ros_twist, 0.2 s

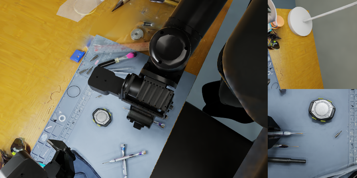R 251 -9 18, 0 0 -100, 15 -99 0, 7. L 360 231 227, 79 -10 -60, -14 -99 -2, 107. Camera 147 192 962, 17 -25 -95, -83 -56 0

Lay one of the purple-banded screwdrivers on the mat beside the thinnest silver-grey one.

right_twist: {linear: {x: 0.002, y: -0.002, z: 0.000}, angular: {x: 0.00, y: 0.00, z: -0.05}}
right_gripper: {position: 0.020}
left_twist: {linear: {x: 0.000, y: 0.000, z: 0.000}, angular: {x: 0.00, y: 0.00, z: 0.00}}
left_gripper: {position: 0.107}
